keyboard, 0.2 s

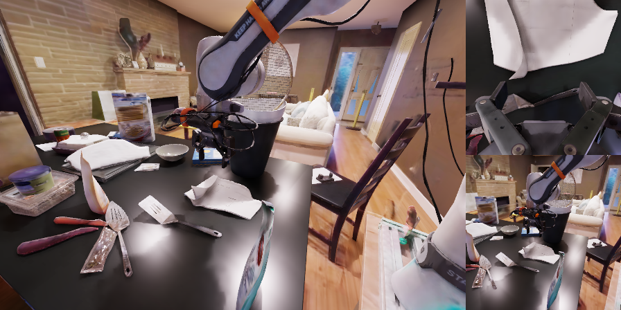R -56 265 517, 0 100 0, 86 0 -52, 89. Camera 431, 2 41 91, 100 -4 0

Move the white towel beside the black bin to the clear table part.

esc
